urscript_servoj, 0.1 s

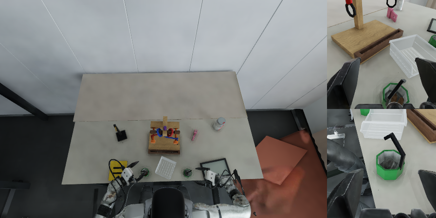R joints -25 -86 75 9 64 -53 49, 180 -168 49, 23 89 -39, 97 -25 -1, 64. L joints 33 59 11 -32 -50 -1 -33, 205 140 107, 64 -72 -26, -73 -68 6, 63. Camera 78 22 1104, 44 1 -90, 3 -100 1
servoj([-0.4320, -1.4937, 1.3061, 0.1627, 1.1091, -0.9172, 0.8634]) # right
rq_move(56) # right
servoj([0.5696, 1.0282, 0.1987, -0.5571, -0.8781, -0.0207, -0.5704]) # left
rq_move(59) # left

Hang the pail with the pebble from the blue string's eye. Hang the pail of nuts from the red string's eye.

rq_move(55) # right
servoj([0.6572, 0.9396, 0.1787, -0.4585, -0.7563, -0.1693, -0.6971]) # left
rq_move(57) # left
